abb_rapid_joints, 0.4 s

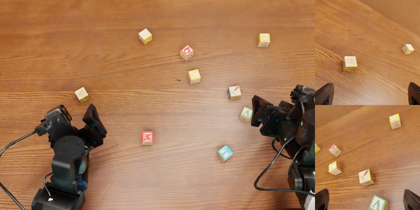R joints -2 50 16 2 -13 20, 297 -224 141, 85 19 -49, -3 -91 -41, 73. L joints -15 35 10 0 -20 -35, 269 234 148, 91 10 -40, 27 -88 40, 72. Camera 12 33 907, 35 2 -94, -1 -100 -2
T_ROB_R: MoveAbsJ [-2.5,49.8,16.3,1.5,-13.5,20.4], vmax, fine, tool0;
T_ROB_R: g_MoveTo 73.1;
T_ROB_L: MoveAbsJ [-15.0,34.7,9.6,-0.2,-20.0,-34.6], vmax, fine, tool0;
T_ROB_L: g_MoveTo 72.5;

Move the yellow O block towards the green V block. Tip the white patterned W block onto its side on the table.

T_ROB_R: MoveAbsJ [-3.4,68.7,30.9,-1.0,-12.6,14.4], vmax, fine, tool0;
T_ROB_R: g_MoveTo 72.1;
T_ROB_L: MoveAbsJ [-13.3,50.3,22.1,-8.9,-23.3,-58.6], vmax, fine, tool0;
T_ROB_L: g_MoveTo 72.3;
